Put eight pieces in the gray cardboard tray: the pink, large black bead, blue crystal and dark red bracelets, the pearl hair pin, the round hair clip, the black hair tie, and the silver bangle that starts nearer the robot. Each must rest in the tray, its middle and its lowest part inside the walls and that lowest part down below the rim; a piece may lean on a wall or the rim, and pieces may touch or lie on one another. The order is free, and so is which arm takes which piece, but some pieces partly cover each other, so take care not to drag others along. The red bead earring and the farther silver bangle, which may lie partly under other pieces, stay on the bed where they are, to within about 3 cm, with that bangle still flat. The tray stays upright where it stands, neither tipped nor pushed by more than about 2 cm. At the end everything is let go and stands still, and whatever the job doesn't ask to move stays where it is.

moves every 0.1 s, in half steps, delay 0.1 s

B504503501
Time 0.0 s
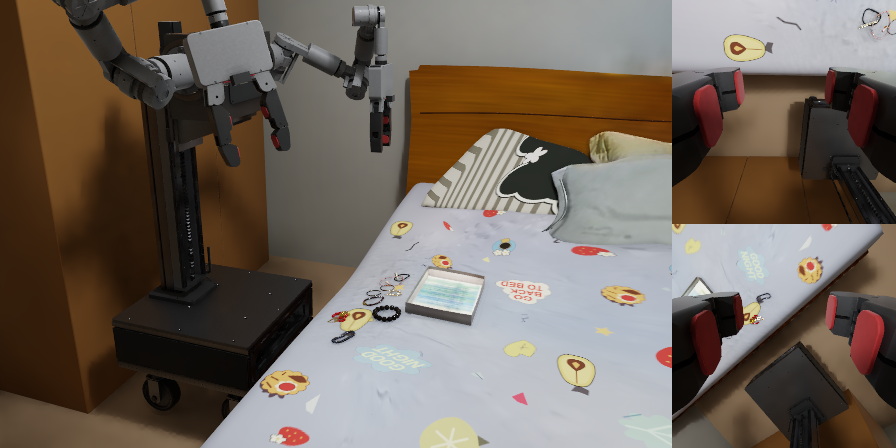C520 R452580588525596489413518453106e371496562 L539619782502600496464497407106e522557830 E500558

R499502496 B508505500
R499502496 L503498501 B512508500
B515510500
B517511500
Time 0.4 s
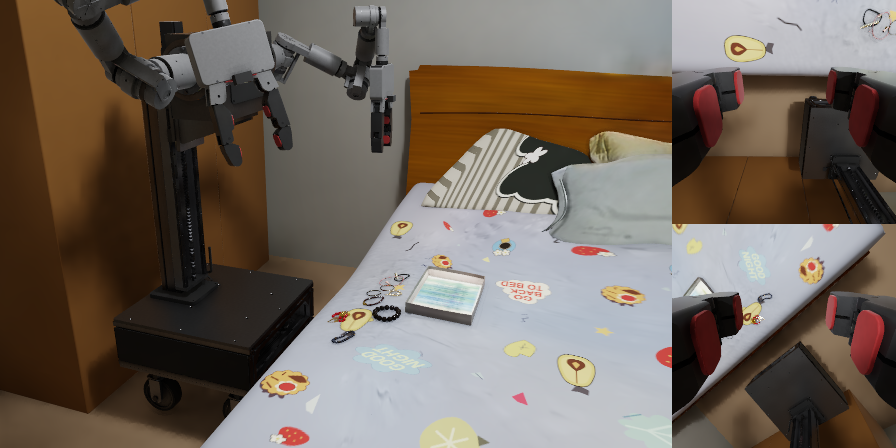C520 R454580588525596489413518453106e373496562 L541619783502600496464497407106e524557831 E500558

B517512500
B517512500
B517512500
B517511500
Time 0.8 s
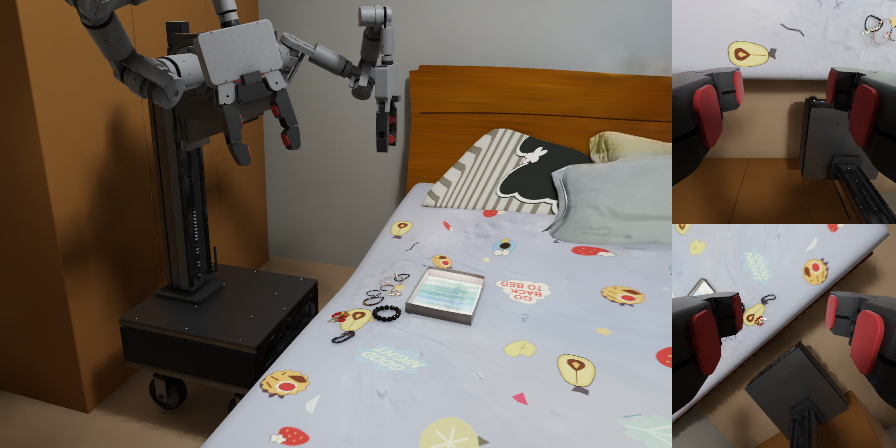C520 R459580589525596489413518453106e377496563 L546619784502600496464497407106e529557832 E500558

B517511500
B517511500
B517511500
B517512500
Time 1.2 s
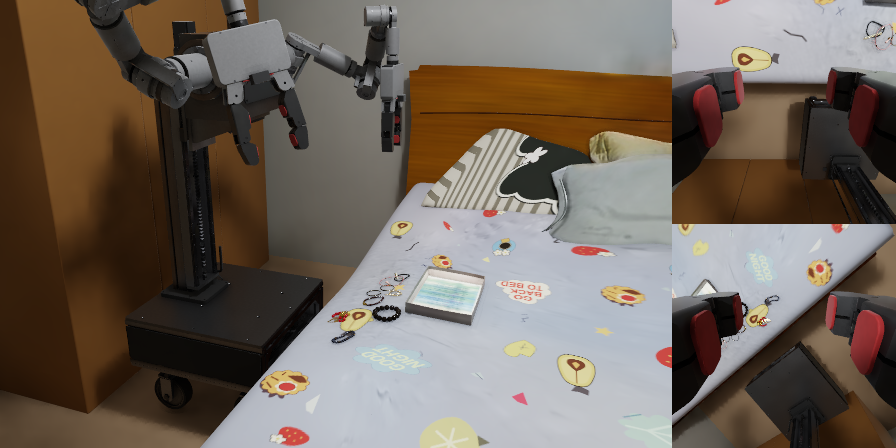C520 R463580590525596489413518453106e382496564 L550619785502600496464497407106e533557833 E500558

B517512500
B517512500
B517512500
B517511500
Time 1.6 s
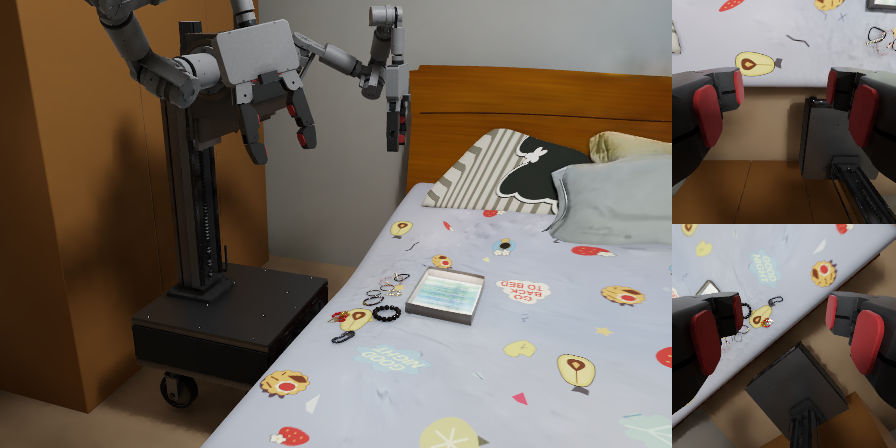C520 R468580592525596489413518453106e387496566 L555619786502600496464497407106e538557834 E500558

B517511500
B517511500
B517511500
B513509500
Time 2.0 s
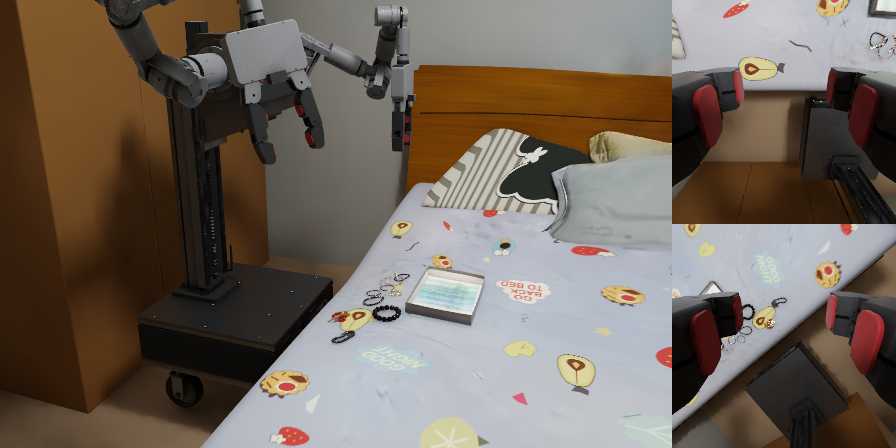C520 R473580593525596489413518453106e391496567 L560619787502600496464497407106e542557835 E500558

B509506500
B505504500
hold
hold
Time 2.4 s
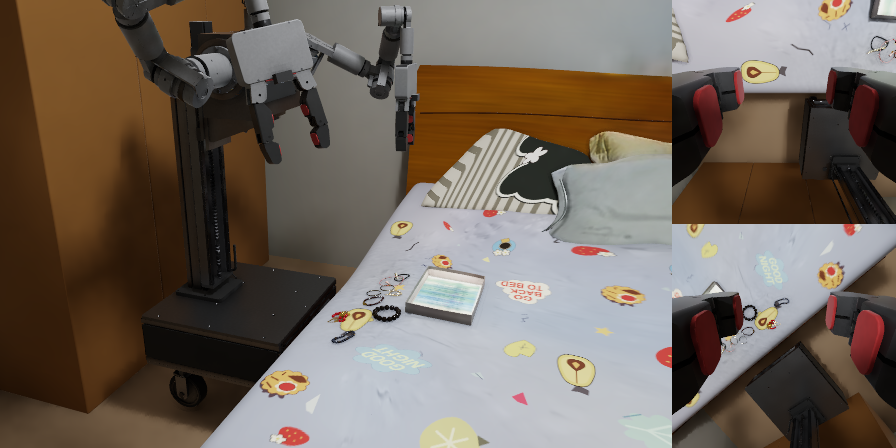C520 R475580593525596489413518453106e394496567 L562619787502600496464497407106e545558836 E500558

R500514500e500514500 L500514500e500514500
R500528500e500528500 L500528500e500528500
R500534500e499538503 L501534502e503534501
R500538500e500542504 L500536500e503536501
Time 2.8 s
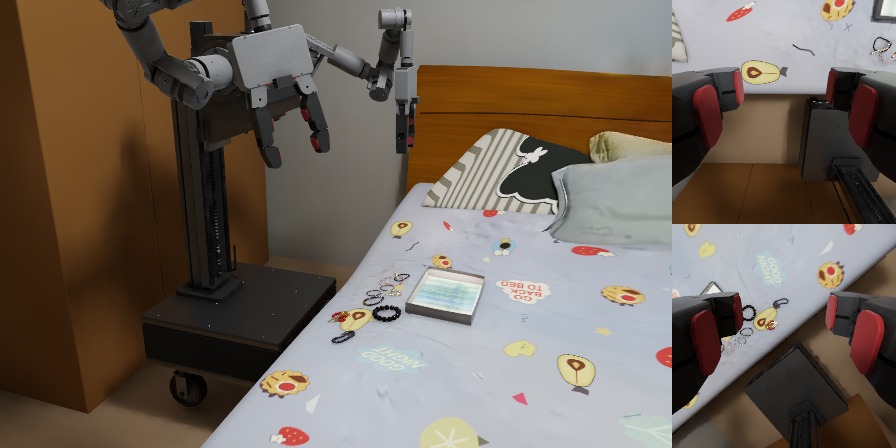C520 R475585593525596489413518453106e394499567 L563623788503600496465497406106e545561836 E500558

R500536500e499538503 L500536500e500536500
R500534500e500538504 L500534500e502534499
R500536500e500542504 L500536500e502538499
R500536500e499540503 L500536500e502536499
